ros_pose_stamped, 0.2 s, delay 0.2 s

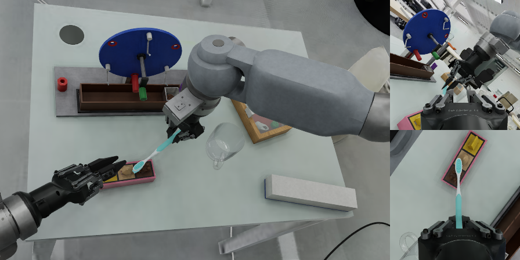R 513 -60 66, -1 1 -100, 79 61 0, 12. L 430 81 150, 50 -86 -9, -58 -41 71, 27. Camera 161 195 880, 40 -33 -86, -13 -94 31
right_pose: {position: {x: 0.5130, y: -0.0600, z: 0.0659}, orientation: {x: -0.441, y: -0.897, z: -0.001, w: 0.008}}
right_gripper: {position: 0.0121}
left_pose: {position: {x: 0.4303, y: 0.0811, z: 0.1498}, orientation: {x: 0.733, y: -0.094, z: 0.411, w: 0.534}}
left_gripper: {position: 0.0273}

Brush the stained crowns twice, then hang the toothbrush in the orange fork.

right_pose: {position: {x: 0.5100, y: -0.0317, z: 0.0645}, orientation: {x: -0.443, y: -0.897, z: 0.003, w: -0.001}}
right_gripper: {position: 0.0086}
left_pose: {position: {x: 0.4305, y: 0.0812, z: 0.1498}, orientation: {x: 0.733, y: -0.094, z: 0.410, w: 0.535}}
left_gripper: {position: 0.0277}
